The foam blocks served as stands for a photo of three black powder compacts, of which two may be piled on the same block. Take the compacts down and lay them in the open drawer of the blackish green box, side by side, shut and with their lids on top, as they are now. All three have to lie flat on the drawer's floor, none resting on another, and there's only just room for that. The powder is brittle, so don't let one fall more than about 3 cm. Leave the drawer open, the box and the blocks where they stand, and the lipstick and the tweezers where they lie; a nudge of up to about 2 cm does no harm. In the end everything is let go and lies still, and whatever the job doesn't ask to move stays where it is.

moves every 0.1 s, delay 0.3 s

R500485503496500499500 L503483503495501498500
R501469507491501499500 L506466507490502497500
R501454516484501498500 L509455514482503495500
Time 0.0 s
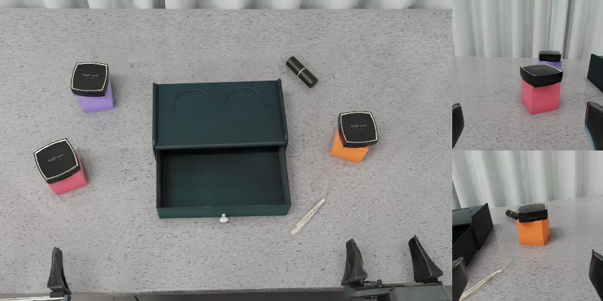C565 R568691302493503600599511507100 L425690296495499600600499505099

R501445524479501496500 L512453520478503493500
R501459532474501495500 L511471524473502493500
R501474536470500494500 L510488526471501493500
R501487541468499494500 L509496529469498494500
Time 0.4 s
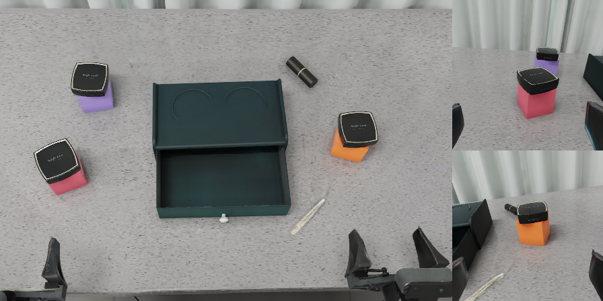C565 R568683304493517598599511505100 L426682299497513599600495504099

R501492543468498494500 L509495532469495494500
R501494540474498496500 L506493534472491497500
R501495534479498497500 L504493533476489499500
R502495524486499498500 L504495525483491500500
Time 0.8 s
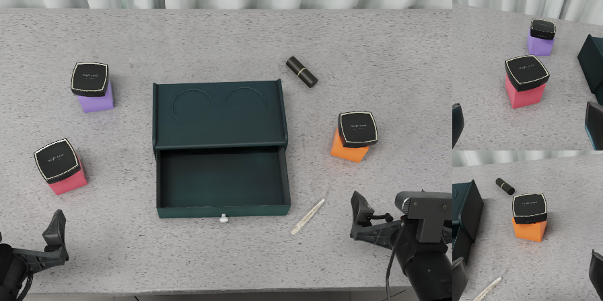C565 R568676317496551586600505502100 L430677307501546589599487506099

R502495516491499498500 L502496518488493501500
R502492506497499499500 L500497509493496502500
R502490500 L498494502498498502500
R501489497 L496493498
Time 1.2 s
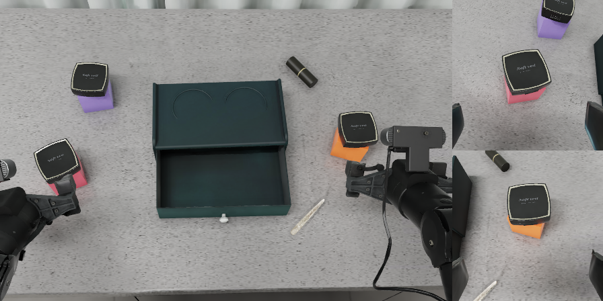C565 R567678329497572569600502503100 L432678318495569572597486520099

R501489496 L496493497
R501489496 L496493497
R501489496 L496493497
R501489496 L496493497
